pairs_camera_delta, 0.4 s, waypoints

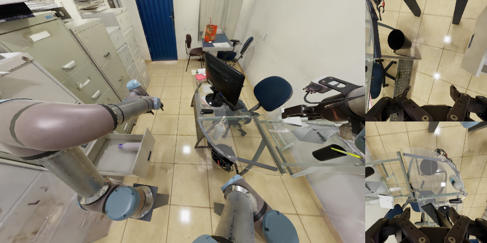R 449 -20 408, 13 14 98, -99 -9 14, 87. L -211 -82 887, 33 48 81, -92 37 16, 87. Camera 771, -5 -59 -80

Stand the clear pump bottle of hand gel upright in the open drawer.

R: grip=+1 | L: position x=+178 y=-11 z=-63 rotation rx=+15.5 ry=+18.3 rz=+25.0 grip=+1
